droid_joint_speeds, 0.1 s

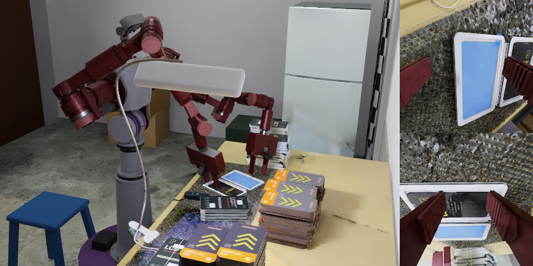R joints 32 101 -63 -97 157 14 161, 422 -100 53, 14 27 -95, -89 45 0, 44. L joints 21 87 -27 -63 -75 85 -28, 575 53 52, -4 -38 -92, -42 -83 36, 80. Camera 949 -1674 865, -32 88 -34, 94 35 0

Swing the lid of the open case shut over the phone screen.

[0.00, 0.01, 0.00, 0.00, 0.01, 0.00, 0.01, 0.52, 0.00, 0.00, 0.00, 0.00, 0.00, 0.00, 0.00, 0.15]
